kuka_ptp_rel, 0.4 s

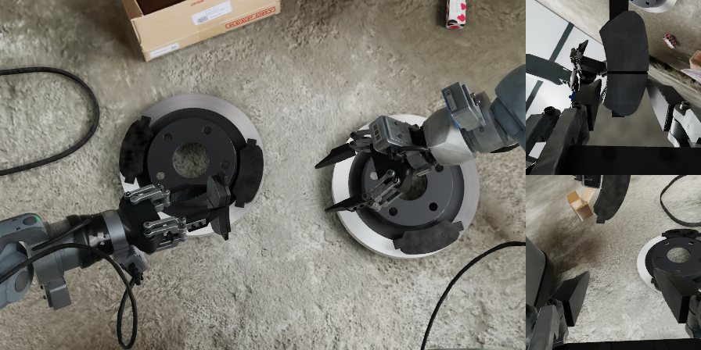R joints -69 47 18 93 19 -10 -74, 316 -123 262, 1 88 -47, 96 -15 -25, 68. L joints -7 -35 96 -92 93 18 -41, 341 32 296, 5 -96 -28, 83 19 -53, 45. Camera 135 28 1331, 20 -7 -98, -31 -95 0

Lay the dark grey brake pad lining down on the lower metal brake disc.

R: PTP_REL {A1 6.14, A2 3.81, A3 -5.44, A4 -9.15, A5 11.23, A6 1.26, A7 -3.90}
R: GRIP(68.0)
L: PTP_REL {A1 8.08, A2 -6.57, A3 -5.22, A4 10.54, A5 -8.34, A6 10.92, A7 -15.96}
L: GRIP(0.0)
